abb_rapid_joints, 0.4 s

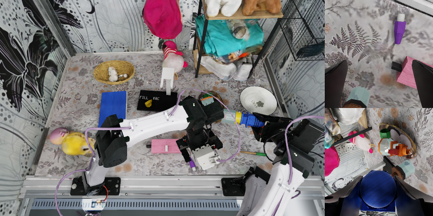R joints -39 31 35 -45 -32 70, 212 -323 187, 83 2 -55, -55 7 -83, 42. L joints -67 119 109 -73 29 93, 123 -108 114, -39 -26 -88, -35 93 -12, 89. Camera -117 6 852, 50 3 -86, 1 -100 -3
T_ROB_R: MoveAbsJ [-38.6,31.2,35.0,-44.9,-32.5,70.3], vmax, fine, tool0;
T_ROB_R: g_MoveTo 42.0;
T_ROB_L: MoveAbsJ [-67.5,119.0,108.6,-72.9,28.6,92.7], vmax, fine, tool0;
T_ROB_L: g_MoveTo 89.2;

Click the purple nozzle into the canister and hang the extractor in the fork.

T_ROB_R: MoveAbsJ [-38.7,31.2,35.2,-44.9,-32.6,70.1], vmax, fine, tool0;
T_ROB_R: g_MoveTo 0.0;
T_ROB_L: MoveAbsJ [-67.7,120.6,102.0,-79.8,31.8,98.2], vmax, fine, tool0;
T_ROB_L: g_MoveTo 89.8;
